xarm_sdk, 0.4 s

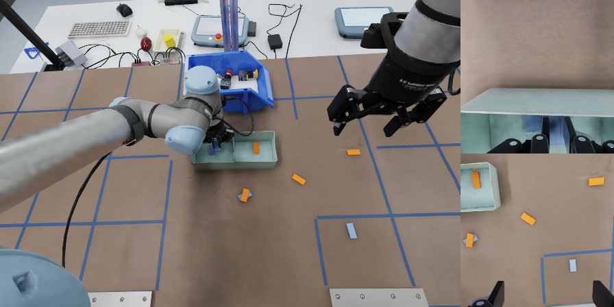R 424 -250 339, -11 0 -99, -9 -100 1, 89. L 570 62 43, 0 0 -100, -2 -100 0, 18. Camera 226 -14 696, 42 4 -91, -2 -100 -5
right.set_servo_cartesian([424.3, -249.5, 339.1, 179.4, 6.5, -5.5])
right.set_gripper_position(850)
left.set_servo_cartesian([569.9, 62.4, 43.2, 179.7, 0.0, -1.0])
left.set_gripper_position(173)

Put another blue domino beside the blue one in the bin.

left.set_servo_cartesian([569.8, 61.1, 28.4, 179.8, 0.1, -1.1])
left.set_gripper_position(2)
